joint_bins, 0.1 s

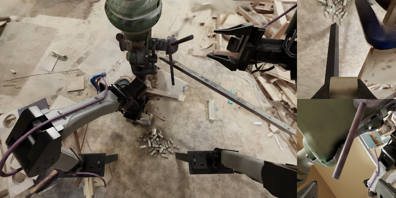R joints -8 82 93 -52 -75 82, 324 -193 427, 33 93 -17, -55 4 -84, 57. L joints -44 104 67 -43 18 -111, 217 27 64, -10 -33 -94, 91 -41 5, 22. Camera 58 1 718, 35 -2 -94, -2 -100 1

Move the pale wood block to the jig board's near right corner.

128 128 128 128 128 128 166 123 138 140 126 126 125 0
